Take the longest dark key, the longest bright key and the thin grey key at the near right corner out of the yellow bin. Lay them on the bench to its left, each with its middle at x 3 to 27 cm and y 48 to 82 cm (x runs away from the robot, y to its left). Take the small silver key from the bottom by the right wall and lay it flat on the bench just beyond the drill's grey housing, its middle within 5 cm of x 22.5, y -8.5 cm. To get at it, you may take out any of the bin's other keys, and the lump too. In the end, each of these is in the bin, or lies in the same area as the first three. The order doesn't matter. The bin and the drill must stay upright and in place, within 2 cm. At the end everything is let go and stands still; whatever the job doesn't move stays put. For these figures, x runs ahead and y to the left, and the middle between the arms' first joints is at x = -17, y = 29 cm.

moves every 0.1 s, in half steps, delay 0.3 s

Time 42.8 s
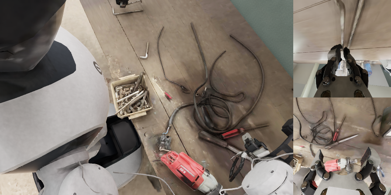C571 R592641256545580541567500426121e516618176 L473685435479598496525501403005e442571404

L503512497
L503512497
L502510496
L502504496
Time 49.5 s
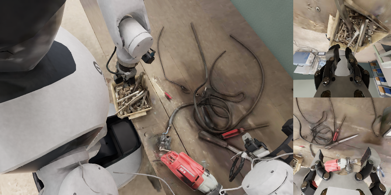C571 R592641256545580541567500426121e516618176 L481668319485597480565495424015e469556377

L507500457501496498500
L504502474
L502506479
L500508478
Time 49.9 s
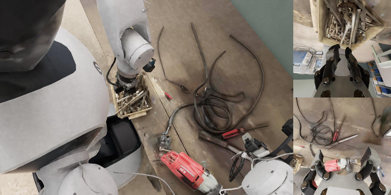C571 R592641256545580541567500426121e516618176 L482668308485597479569495427015e473554369

L499510480500498500500e511498472
L500508485e508496475
L502506490
L502506490
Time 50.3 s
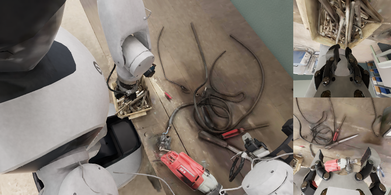C571 R592641256545580541567500426121e516618176 L482669304486597479569494428015e475554365

L502506490
L500506489500498500500
L500506489
L499504493
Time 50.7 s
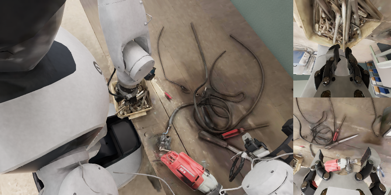C571 R592641256545580541567500426121e516618176 L482670302486597479569494428015e477554362

hold
hold
hold
hold
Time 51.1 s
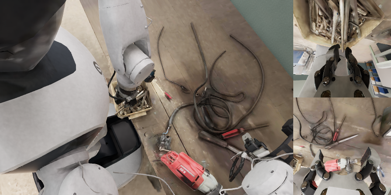C571 R592641256545580541567500426121e516618176 L482671300486597479570494429015e478555361

L498504499
L499508497
L496510498
L498512499
L497512501
L497512501
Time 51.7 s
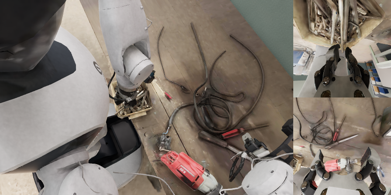C571 R592641256545580541567500426121e516618176 L482672300486597478570494429015e478555360

L499510502
L500512500
L500512500
L497510501
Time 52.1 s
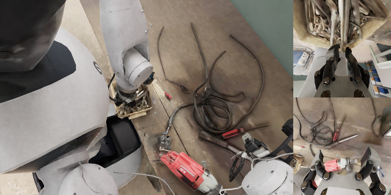C571 R592641256545580541567500426121e516618176 L481674299486597478570494429015e479557359

L497510501
L497512501
L499512502
L499508502
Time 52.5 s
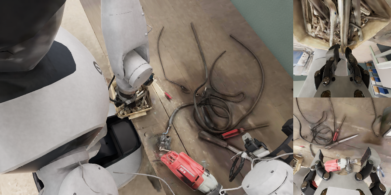C571 R592641256545580541567500426121e516618176 L481676299486597478570494429015e480558359

hold
hold
hold
L501500503501500498484
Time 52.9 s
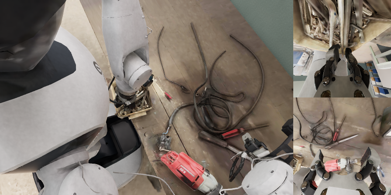C571 R592641256545580541567500426121e516618176 L481677299486597478570494429015e481559358

L502500501500500500484
L500500500500500500493
L500500500500500500493
L500500500500500500493
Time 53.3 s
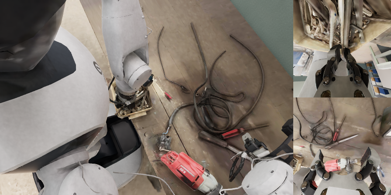C571 R592641256545580541567500426121e516618176 L481677299486597479570494429007e481559358

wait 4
L500472500
L500446500
L505432519501502498493
L503432540502506496493
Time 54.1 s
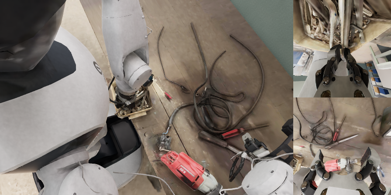C571 R592641256545580541567500426121e516618176 L480676299486597479570495429007e479557360

L504458560502508496493
L502484568503510499493
L500498574504508500493
L499500549
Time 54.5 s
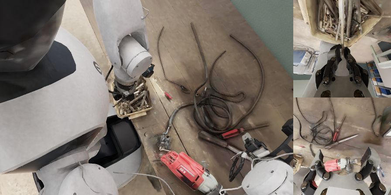C571 R592641256545580541567500426121e516618176 L481664306486597480567494426007e472551366

L497500549500504500493e475484514
L498498562502508501493e470480516
L502498579505508498493
L500500552
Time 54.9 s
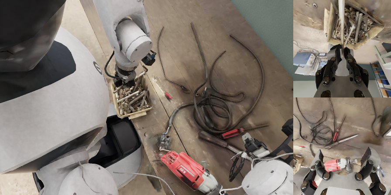C571 R592641256545580541567500426121e516618176 L481664317486597483563495423007e467550373

L497500549502504501493
L498498562502510501493e474482506
L500498574503508499493e468478504
L504498554
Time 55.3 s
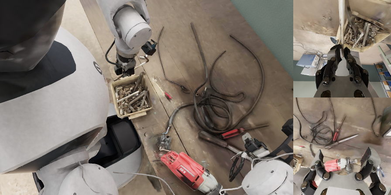C571 R592641256545580541567500426121e516618176 L481664331485598486557497418007e461547377

L501500550503504499493
L502500564503508499493
L502498574503508499493
L502498548
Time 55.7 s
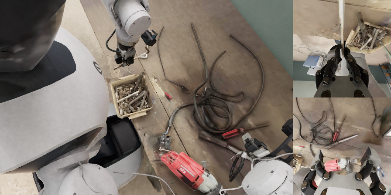C571 R592641256545580541567500426121e516618176 L481664343485598489552498415007e456545379

L501498550501504498494
L502500564503508499493
L502500574503508499493
L501500550
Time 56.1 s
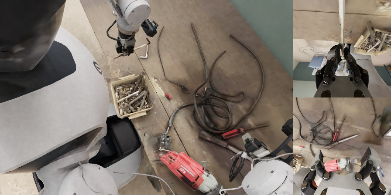C571 R592641256545580541567500426121e516618176 L481664355485598491547499412007e451544382

L501498550503504499493
L502498564503508497493
L502498574503508497493e475506520
L501500550e482508518
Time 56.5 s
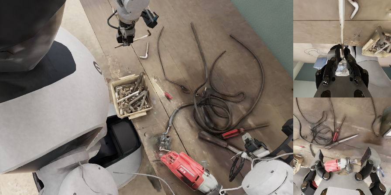C571 R592641256545580541567500426121e516618176 L481664367485599494542500409007e448544384

L502500548501504498493
L500500563503510499493
L501500576504508500493
L501500550
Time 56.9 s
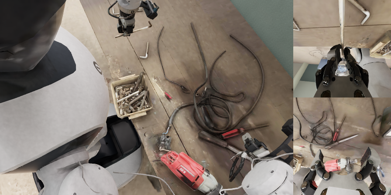C571 R592641256545580541567500426121e516618176 L481664378486599496538502407007e445545386

L501500550503506499494e484510517
L500500563501510498493e481512520
L501500572501508498493
L499500549
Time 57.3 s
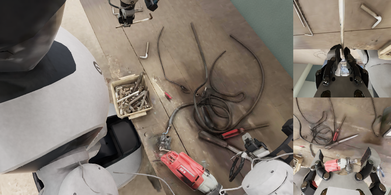C571 R592641256545580541567500426121e516618176 L481664391486599500530504405007e443545388

L501500550503504499493
L500502563503508499493
L499502575503508499493
L498502551e489516517
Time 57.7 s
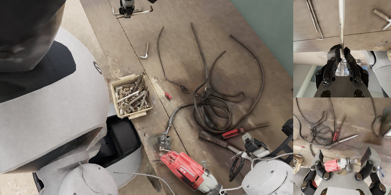C571 R592641256545580541567500426121e516618176 L482664403487599501525505403007e441547391

L500514548503504499493e493522521
L502528553503508499493
L501536561503508499493
L498554542
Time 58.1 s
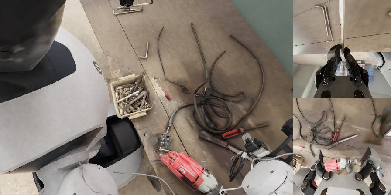C571 R592641256545580541567500426121e516618176 L482665415488599504520507402007e440550393

L496564520
L498562506499502502493
L500546504e508536518
L499536502e502530516
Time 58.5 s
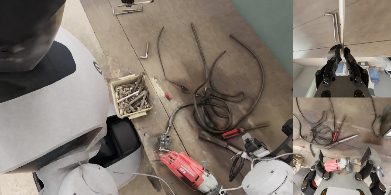C571 R592641256545580541567500426121e516618176 L482674424488599506517508402007e443556397

L501532498
L501528498
L501522498
L503518499
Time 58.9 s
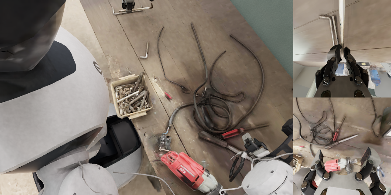C571 R592641256545580541567500426121e516618176 L481681425488599506516508402007e445562400

L503514499
L503512499
L503512499
L503512499
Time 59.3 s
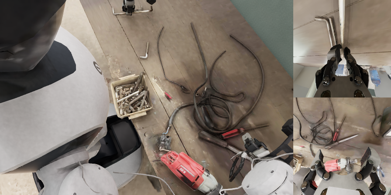C571 R592641256545580541567500426121e516618176 L481686425488599506516508402007e447565400

L503510499
L503506499
hold
hold
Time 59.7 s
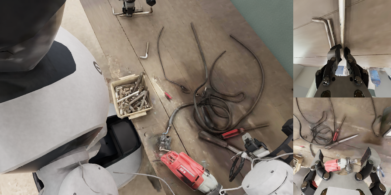C571 R592641256545580541567500426121e516618176 L481688425488599506516508402007e448566401

hold
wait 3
L500500500500500500514
L500500500500500500512
L500500500500500500510
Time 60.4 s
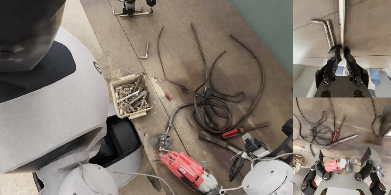C571 R592641256545580541567500426121e516618176 L482688424488599506516508402007e448567401

hold
hold
hold
hold
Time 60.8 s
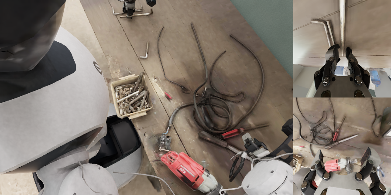C571 R592641256545580541567500426121e516618176 L482688424488599506516508402018e448566401

L500472500
L500446500
L502416494
L501400487499498497500
L504426463497494497500e451462493
L505458440496490498500e467480497
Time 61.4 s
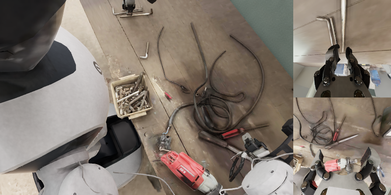C571 R592641256545580541567500426121e516618176 L481679424487599506516508402018e444562399

L505478429496490500500
L507486429496492498500
L504496426496492498500
L506500422496490500500
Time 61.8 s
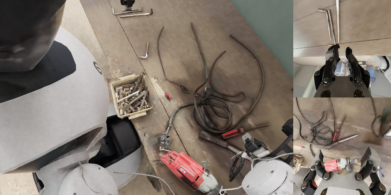C571 R592641256545580541567500426121e516618176 L482668414488599504522507403018e438555398

L506500422497490501500
L505500424497492501500e502508505
L503502424496492500500e501512509
L504502422494490500500
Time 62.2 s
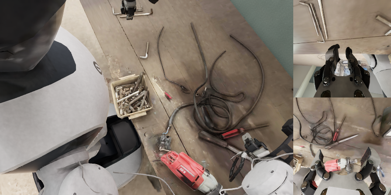C571 R592641256545580541567500426121e516618176 L484668400488599502530505405018e439554397

L504502422496490500500
L503502424496492500500
L503502424496492500500
L503500424497490501500
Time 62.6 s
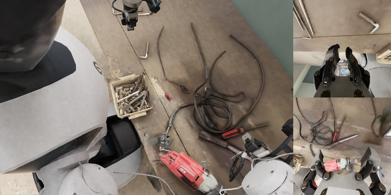C571 R592641256545580541567500426121e516618176 L485668387488599499536503407018e440555397

L503500424497492501500
L503502424496492500500e526516500
L503502424496490500500
L503502424496492500500
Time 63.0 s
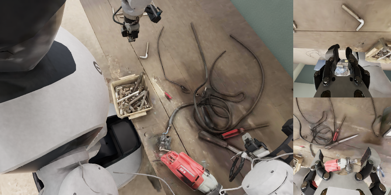C571 R592641256545580541567500426121e516618176 L486668370488599496544501410018e445557396

L504502422496492500500
L503502424496490500500e543496474
L503502424496492500500e547488465
L505500431500492500500
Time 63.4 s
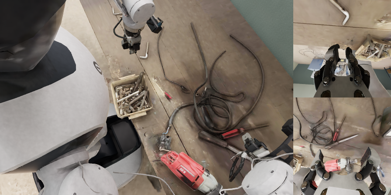C571 R592641256545580541567500426121e516618176 L487668355489599493552499414018e451559395

L504500426497492501500
L503502424496492500500
L504502426497490501500e545478443
L504500426497492501500e547466428
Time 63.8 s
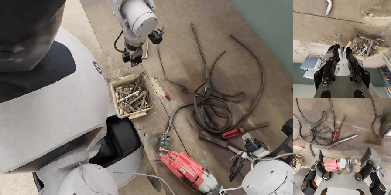C571 R592641256545580541567500426121e516618176 L488668339489599489558497419018e460559388

L508500434501492498500
L506500433499490497500
L507500436498492499500
L506500444498494499500e522480440
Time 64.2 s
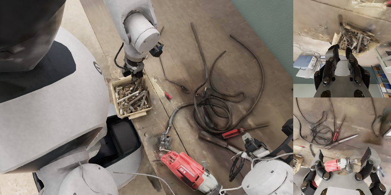C571 R592641256545580541567500426121e516618176 L489668326490599487564496423018e467557380

L506500455498494499500e517478442
L504500480
L504506484
L502508479498496499500
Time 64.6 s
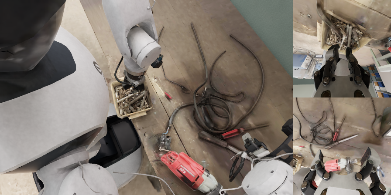C571 R592641256545580541567500426121e516618176 L489668312491598484568495427018e473554369

L500508478
L500508485e507494473
L499506487e505492472
L501504492502498501500
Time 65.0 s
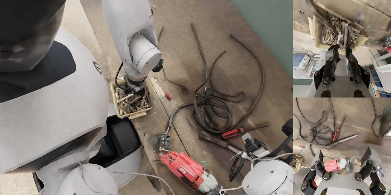C571 R592641256545580541567500426121e516618176 L490670309492598484570494429018e475553364

L501504492
L502506490
L500506489498498499500
L501502492
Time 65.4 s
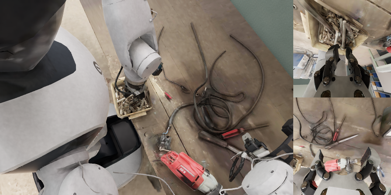C571 R592641256545580541567500426121e516618176 L490671306491598484570495429018e476553361

hold
hold
hold
hold
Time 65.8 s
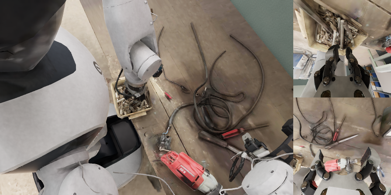C571 R592641256545580541567500426121e516618176 L490671305492598483571494430018e477554360

L498504499
L497508501500502500500
L496510500500504500500
L496512500500506500500
L496512500
L497512501
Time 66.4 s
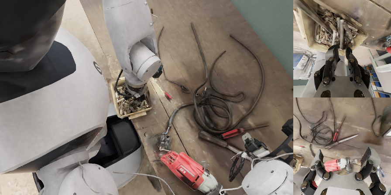C571 R592641256545580541567500426121e516618176 L490673305492598483570494429018e478554359

L497510501
L499512502
L499512502
L500510500
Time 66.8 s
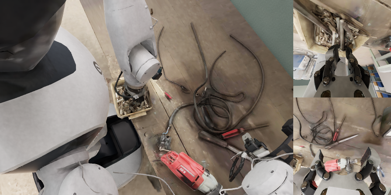C571 R592641256545580541567500426121e516618176 L489675305491598483568494427018e479556359

L498510499
L497512501
L497512501
L499506502
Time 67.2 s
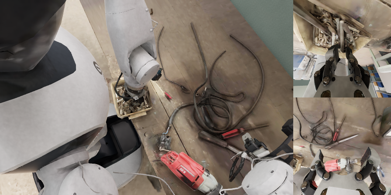C571 R592641256545580541567500426121e516618176 L489676304492598483568494427018e480557359

hold
hold
hold
hold
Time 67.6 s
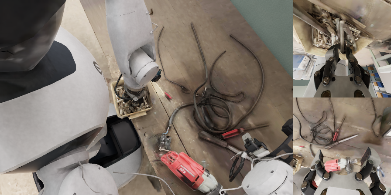C571 R592641256545580541567500426121e516618176 L489678304491598484568494427018e480558358

hold
L502500501500498500481
L502500501500498500481
L502500501500500500491
L500500500500500500491
L500500500500500500491
hold
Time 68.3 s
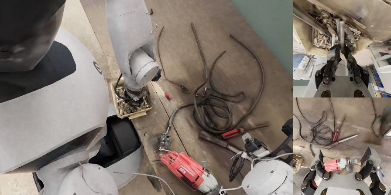C571 R592641256545580541567500426121e516618176 L489678305491598484569494428009e480558358

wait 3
L489486500
L478474500
L480450501
L488434504
L494448530497506497491
L494472558497510497491
